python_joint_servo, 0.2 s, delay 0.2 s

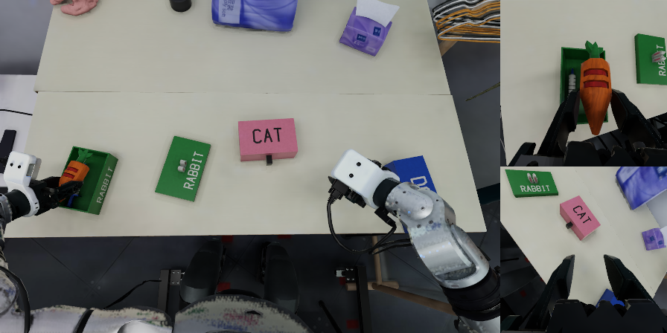R joints -81 -85 54 -23 60 53 35, 315 -124 198, 47 42 -77, 86 -40 31, 43. L joints -1 104 -39 37 -92 16 -59, 202 430 92, 58 -20 -79, -4 -98 22, 40. Camera 146 34 691, 27 2 -96, 19 -98 3
right.servo_j([-1.407, -1.483, 0.944, -0.405, 1.043, 0.926, 0.616])
right.gripper.move(0.043)
left.servo_j([-0.017, 1.816, -0.677, 0.651, -1.603, 0.285, -1.022])
left.gripper.move(0.040)

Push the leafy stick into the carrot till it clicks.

left.servo_j([-0.052, 1.705, -0.684, 0.669, -1.524, 0.263, -0.947])
left.gripper.move(0.000)
